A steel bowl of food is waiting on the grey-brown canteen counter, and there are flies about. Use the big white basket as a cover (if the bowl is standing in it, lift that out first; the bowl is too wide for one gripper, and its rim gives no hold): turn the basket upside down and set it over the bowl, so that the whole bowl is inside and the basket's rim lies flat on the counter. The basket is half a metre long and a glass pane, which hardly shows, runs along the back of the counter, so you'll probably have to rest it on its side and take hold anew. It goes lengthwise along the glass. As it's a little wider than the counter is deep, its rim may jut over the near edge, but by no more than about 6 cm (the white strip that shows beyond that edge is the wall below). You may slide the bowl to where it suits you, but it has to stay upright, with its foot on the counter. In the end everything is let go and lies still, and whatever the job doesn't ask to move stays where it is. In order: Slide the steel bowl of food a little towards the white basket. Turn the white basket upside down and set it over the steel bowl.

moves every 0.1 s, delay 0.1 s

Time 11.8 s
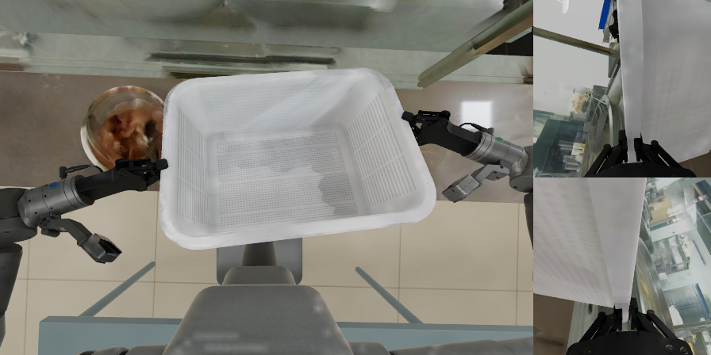C589 R569630288411518542501410543008e624595186 L455616261594515530499590457008e370604165

R502501492480501505492 L505464511480511500493
R501505489477499508492 L509456509477511499492
R499506487474498510492 L511450509474511499492
R492509486474496512492 L513442506473510498492
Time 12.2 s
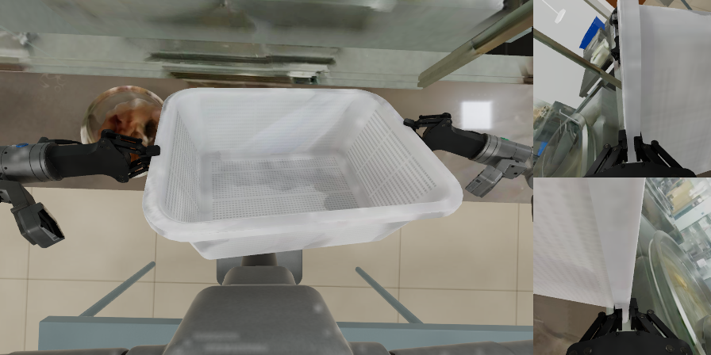C589 R570632283409524534508429570008e624594186 L458600264598519507492570429008e367592182

R487512484474495515492 L514437504473508497492
R472516483474492517492 L509437500474504494492
R460518482475490518492 L504438498473501492492
R443516483476487516492 L486450499475498488492
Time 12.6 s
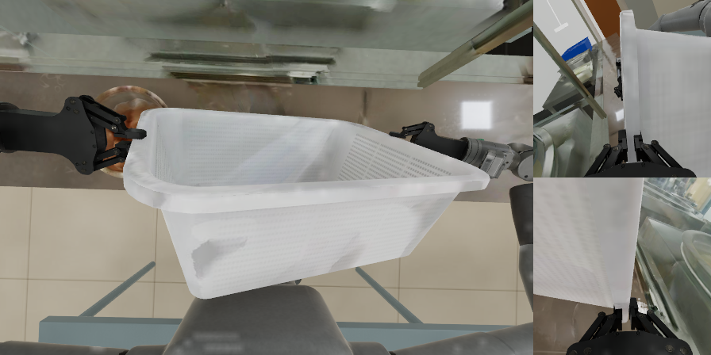C589 R563636277403514519512464592008e623601191 L462575265599510492489535407008e369583195

R433514484477486513492 L471460501477494486492
R429509487479486509492 L451480507478490483492
R430506490479486506492 L439494511480488481492
R438502493479486502492e480528527 L433510517479486481493
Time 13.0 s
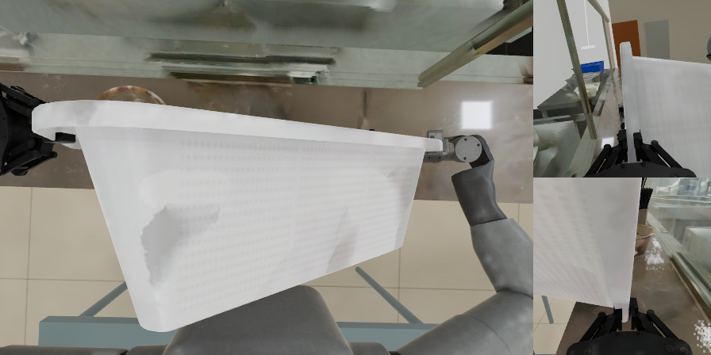C589 R537642271400502498498498600008e618613199 L448562266599486501502503400008e368587188

R445500495479487500492e479524527 L433518519480486481493
R454497497479489499492 L435526520480486482493
R459497497479490498492 L437533521479486484493
R464497498478491497492 L441539521478487485493
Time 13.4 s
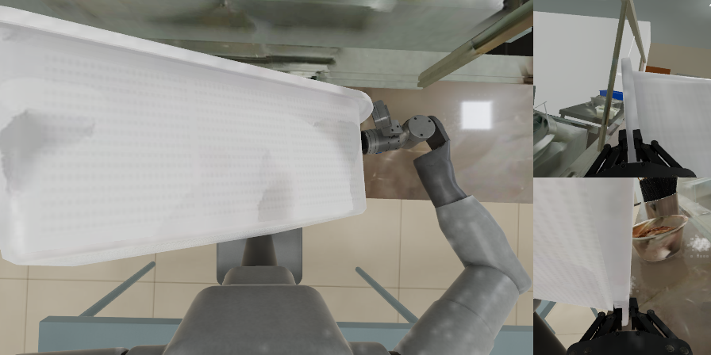C589 R517644270402501482483531594008e610622210 L421569273589465528518471406008e367597176

R467496498477492497492 L444542521478488486493
R470495499476494497492 L448547521478489487493
R473495499476495497492 L450550520477490487493
R475497499475497497492 L455555519476492488493
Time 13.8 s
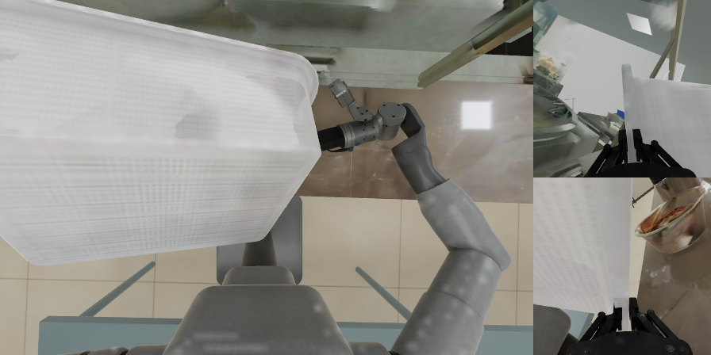C589 R504643270404500473479562575009e603624218 L398586282574460554523439424008e368600170

R476498500475499497492 L458558518476493489493
R478501500474502497492 L464561518475494491493
R479502500474504496492 L468563516475495492493
R482506499476507494504 L474564513476495496505
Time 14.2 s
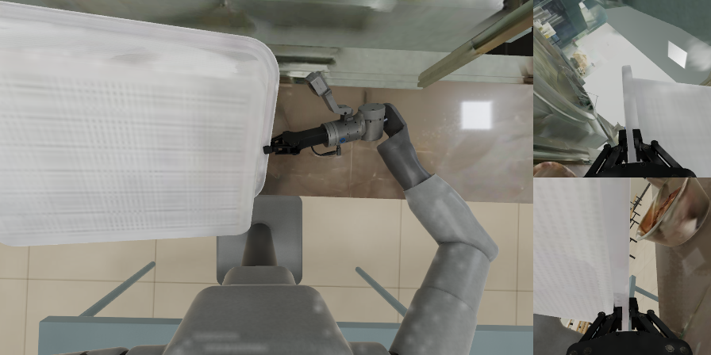C589 R495644272403497476486587547009e600626220 L381610290561472574517414452008e368598173

R484508499477510491500 L477564512477495501500
R488510498481511489506 L483560509479497505508
R490512497485511489500 L487556507481498506500
R491519498487515486507 L488556505482498510509
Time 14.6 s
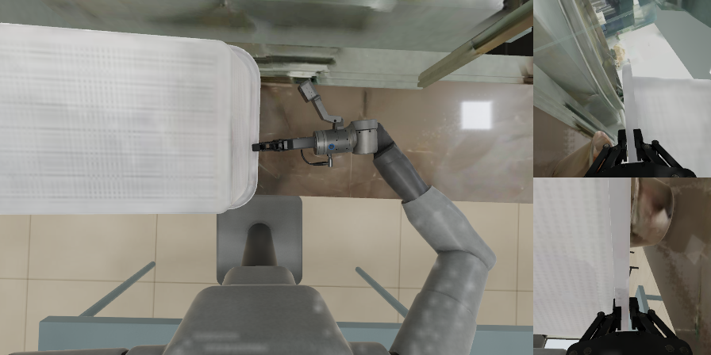C589 R490649273401508493506598518010e602629215 L372635294556497583520404483010e367595180

R492526499489517483500e515489487 L489561503482498514500
R494531496494517484507 L492557501487499514509
R495534496499517485500 L495552501491499515500
R495531494502514489500 L497543500494499512500
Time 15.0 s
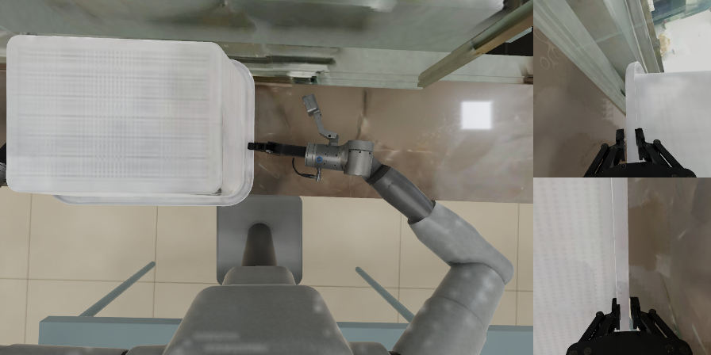C589 R488661276407533518533594501013e607626209 L368659296552526582538408505014e368593188

R494526493504511493500e497516483 L499531499497499508500
R495519494503509497507e495517484 L500522499499500505500
R494514494502507501500 L500517499
R495507496502504502500 L501511500
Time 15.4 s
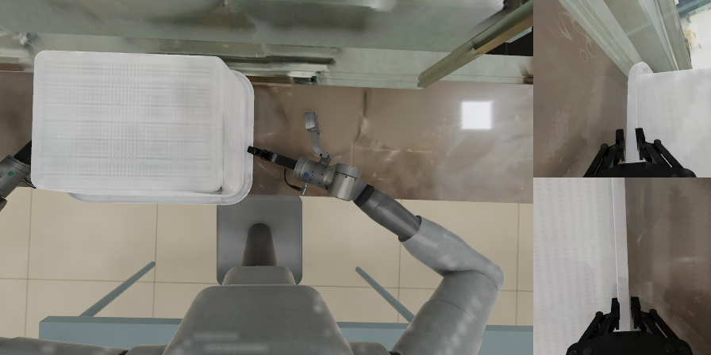C589 R488673276416541535544590499014e607630204 L367671295547534581548413509014e368593193

R495503495501502502500 L501507499500500500500
R495498497 L501502500
R494497496 Le501497504
R495496497
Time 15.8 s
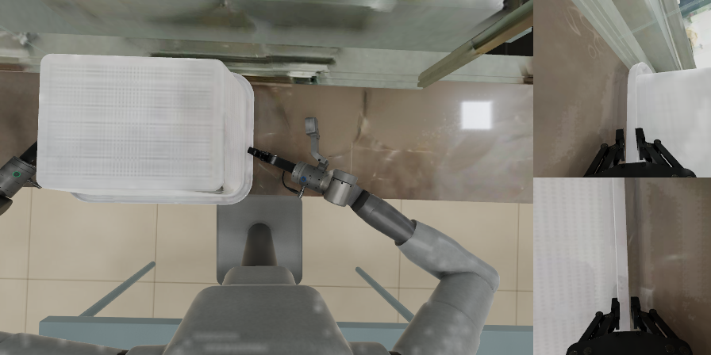C589 R488675275417541539543590498013e607632202 L367674295547535581548413510014e369593196

R495496497 L501498501
R495496497 L501498501
R495496497 L501498501
R496496497
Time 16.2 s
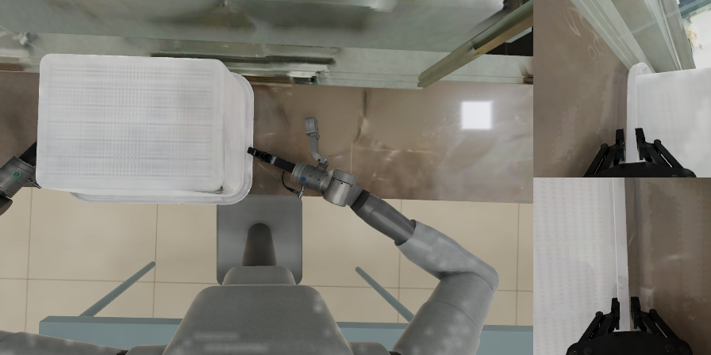C589 R488675275417540539543590498013e607632202 L367673295547534582548413510014e369593197

R496497497
R496497498
R496495497501499501514 L502501499500500500514
R495493496501498502511 L502502499499500500510
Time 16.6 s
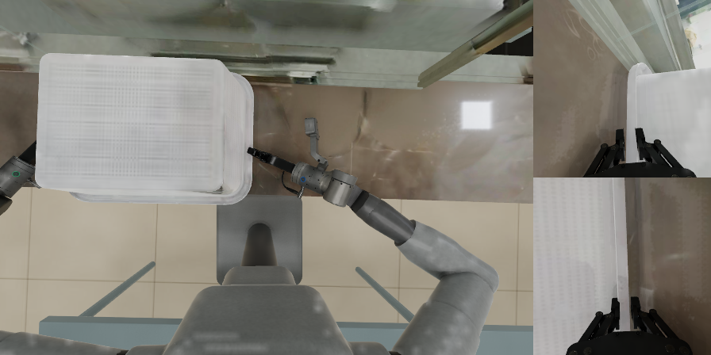C589 R488675275417540539543590499015e607632202 L367673295546534582548413509016e369593197

R500495496500498502506 L498501498499500500506
R505497497 L494500498500499501500
R514496498 L486498496502496503500
R521495497 L478496494503493504500
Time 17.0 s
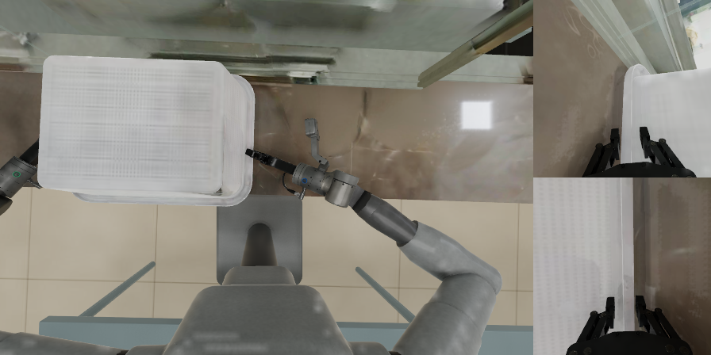C589 R489673274415539537541591500025e608630201 L366673295546535582548413510025e369593194

R521487492 L477487489503491506500
R519479487 L479479486503490508500
R514478486 L484469490506490504500
R511481488 L489468493506492502500
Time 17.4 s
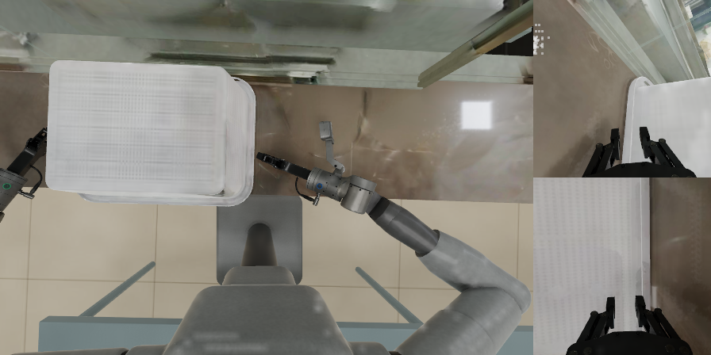C589 R496666270415538537541591500024e614623197 L358669289532537587556418514025e367596176

R507487491e506492488 L492479494503495502500
R505492494e503497490 L495487495502497501500
R502497496 L498496497
R502501499 L498502497
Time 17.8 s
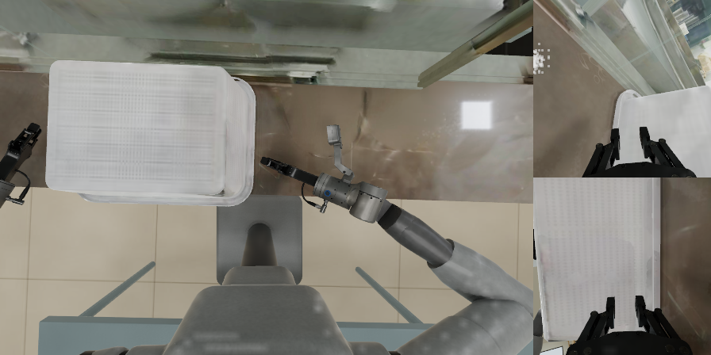C589 R498660267415538537541591500024e617619193 L356660288526533591557419513025e370602164

R502503500 L499503498
R502503500 L499503498
R502503500 L498504498
R502503500 L498504498
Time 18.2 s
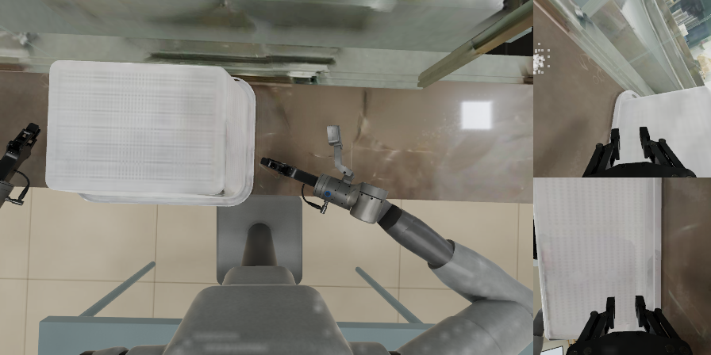C589 R498660267415538537541591500024e617619193 L356660287526533591557419513025e370602163

R501502500 L499504498
L499502499
L499502499
hold
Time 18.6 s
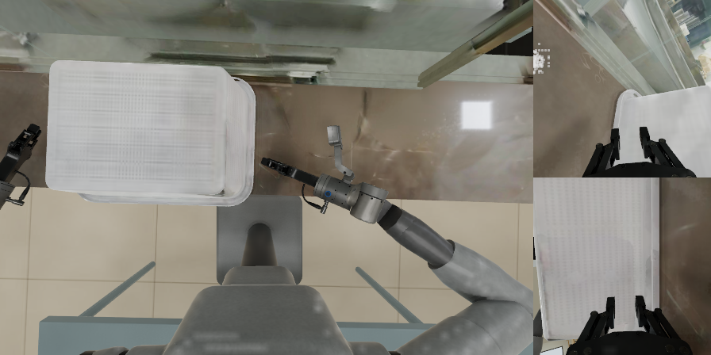C589 R499661267415538537541591500024e617619193 L356661287526534591557419513025e370602163

hold
hold
hold
hold
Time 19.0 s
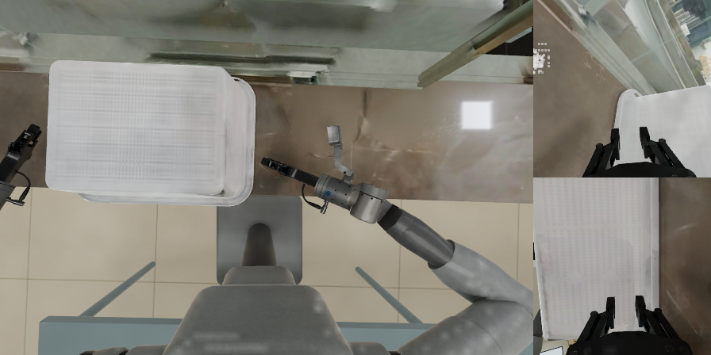C589 R499661267415538537541591500024e617619193 L355661287526534590557419514025e370602163

hold
hold
hold
hold
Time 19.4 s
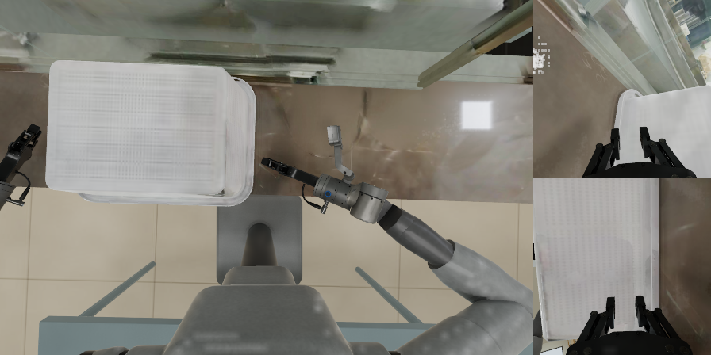C589 R499661267415538537541591500024e617619193 L355661287526534590557419514025e370602163

hold
hold
hold
hold
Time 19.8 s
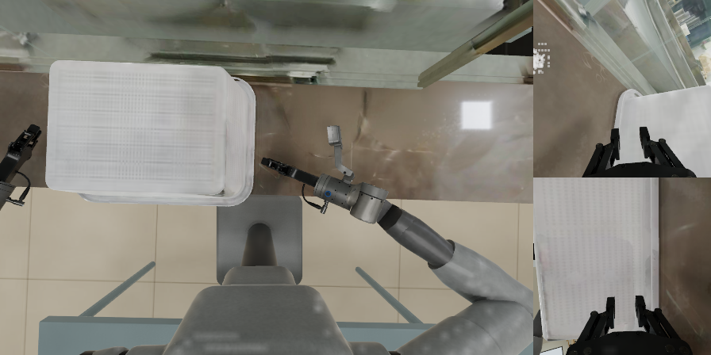C589 R499661267415538537541591500024e617619193 L355661287526534590557419514025e370602163

done
